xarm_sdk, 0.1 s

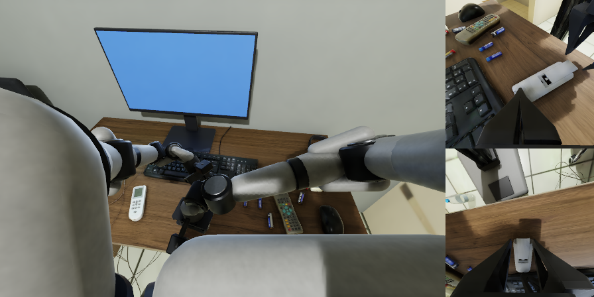R 279 141 40, -1 -1 -100, 32 95 -1, 39. L 403 107 31, -56 -56 -61, -69 72 -3, 0. Base. Camera 63 61 597, 70 1 -72, 0 -100 -1
right.set_servo_cartesian([278.6, 141.4, 40.0, -179.5, -0.3, 161.1])
right.set_gripper_position(366)
left.set_servo_cartesian([403.0, 106.9, 31.3, -176.8, -52.1, -138.7])
left.set_gripper_position(0)
base.move(0.0, 0.0, 0.0)

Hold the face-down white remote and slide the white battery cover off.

right.set_servo_cartesian([278.1, 141.0, 33.3, -179.4, -0.2, 160.9])
right.set_gripper_position(378)
left.set_servo_cartesian([396.3, 110.7, 25.3, -180.1, -51.9, -136.4])
base.move(-0.2, 0.0, 0.0)
